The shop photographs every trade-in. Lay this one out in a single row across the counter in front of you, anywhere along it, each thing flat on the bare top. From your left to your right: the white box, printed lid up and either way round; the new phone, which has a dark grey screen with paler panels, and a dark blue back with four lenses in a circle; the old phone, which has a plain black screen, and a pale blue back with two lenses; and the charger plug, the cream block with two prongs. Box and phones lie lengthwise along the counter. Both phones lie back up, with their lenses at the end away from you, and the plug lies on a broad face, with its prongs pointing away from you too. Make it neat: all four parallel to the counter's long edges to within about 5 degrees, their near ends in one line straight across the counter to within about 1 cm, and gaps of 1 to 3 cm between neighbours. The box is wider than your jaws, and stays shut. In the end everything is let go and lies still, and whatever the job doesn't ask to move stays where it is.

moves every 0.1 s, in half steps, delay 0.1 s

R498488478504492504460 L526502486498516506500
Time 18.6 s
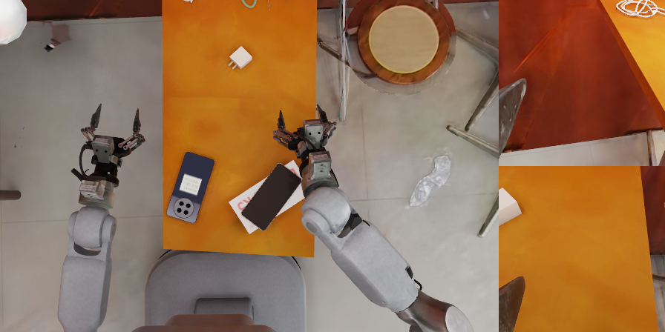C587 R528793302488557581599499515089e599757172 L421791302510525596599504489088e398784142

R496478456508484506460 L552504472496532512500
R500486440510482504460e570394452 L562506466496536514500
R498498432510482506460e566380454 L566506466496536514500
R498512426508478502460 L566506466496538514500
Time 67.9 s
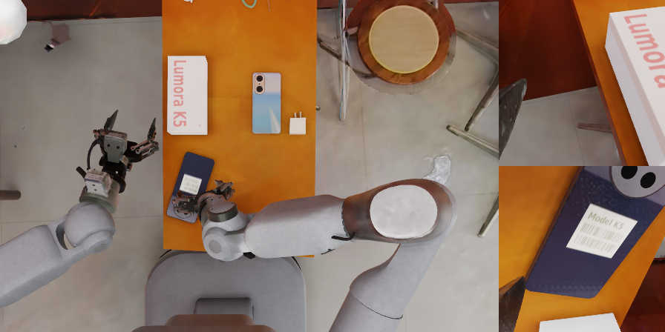C587 R465800255471591531406480472088e563682243 L434780296517549586598502480088e343728186

R480498492476528498500
R480496494474526498500
R484498498474526496500
R484498498474524494500
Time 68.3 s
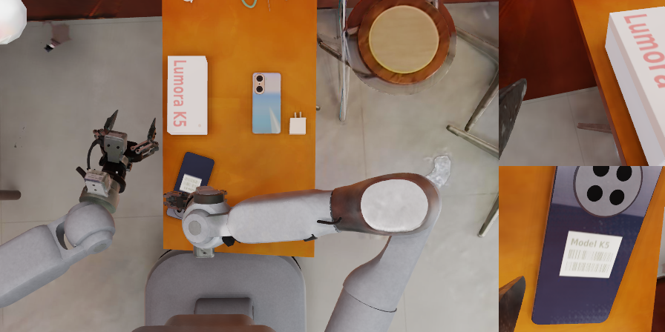C587 R463801252479596518402479497088e559686245 L434780296517549586598502480088e343728186

R486498498470522492500
R486498500468520492500
R488500502470518492500
R488500500468516492500
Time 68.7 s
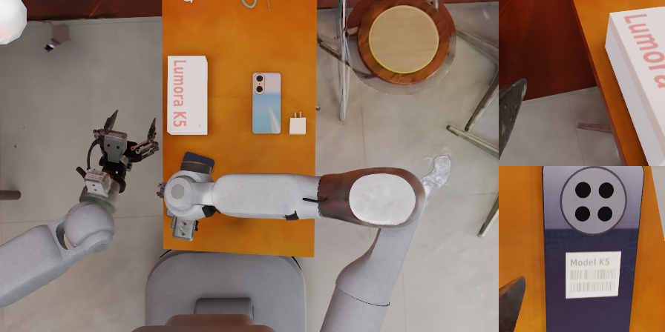C587 R461801250487599498402487516088e555690247 L434780296517549586598502480088e343728186

R488500500466514492500
R488500502466516490500
R492502504482510494500
R494502506
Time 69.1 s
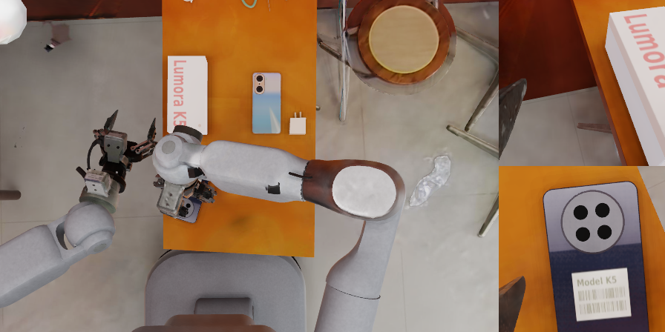C587 R460801249492597476404499527088e549694249 L434780296517549586598502480088e343728186

hold
hold
R502516512
R506530526
R510540528
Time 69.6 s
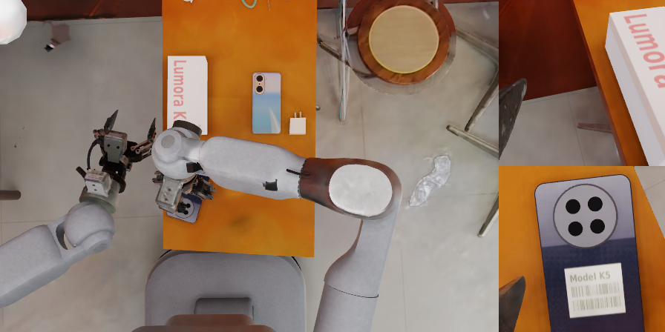C587 R460803251492597476404499527088e548696250 L434780296517549586598502480088e343728186

R510538520
R506530512
R504526506
R502524502
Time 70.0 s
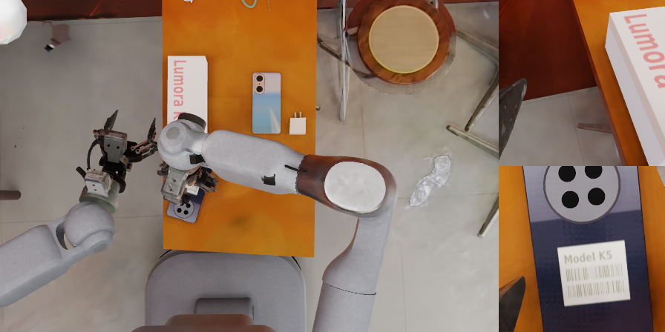C587 R461809255492597476404499528088e547699250 L434780296517549586598502480088e343728186

R504522498
R502518498
R502516500
R502514500
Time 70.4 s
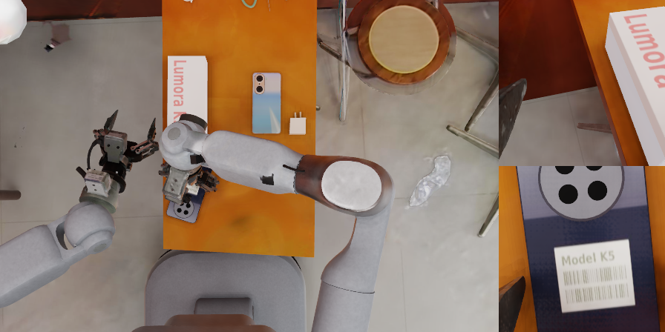C587 R461813255492597475404499528088e547701250 L434780296517549586598502480088e343728186

R502514500
R502514500
R502510500e502516500
R502506498e504514500
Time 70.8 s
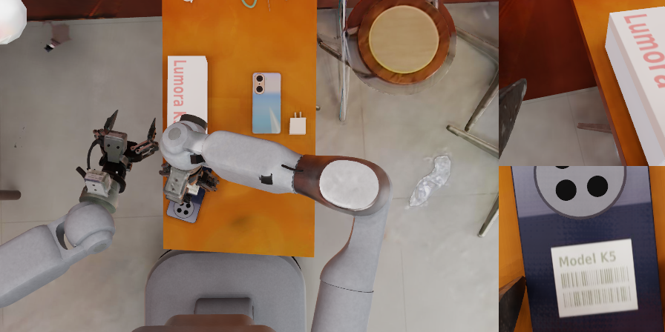C587 R461815255492597476404499528088e546703250 L434780296517549586598502480088e343728186

hold
hold
hold
hold
R502500500500500500460
